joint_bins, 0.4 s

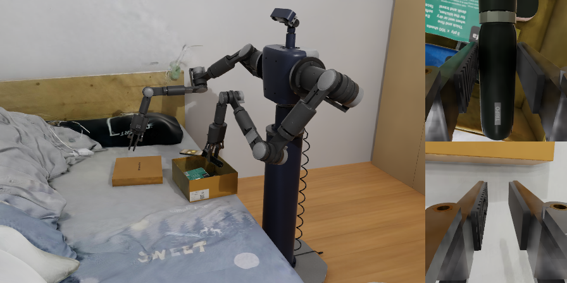R joints -47 46 61 -58 60 70 -86, 674 -547 82, 37 13 -92, 92 -19 34, 18. L joints -120 -106 163 -98 -25 104 -14, 357 -62 162, 6 -26 -96, -95 -30 3, 31. Camera 982 1679 926, -32 -88 -34, -94 34 0

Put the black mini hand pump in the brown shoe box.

128 128 128 128 128 128 128 66 129 111 132 150 124 117 173 85
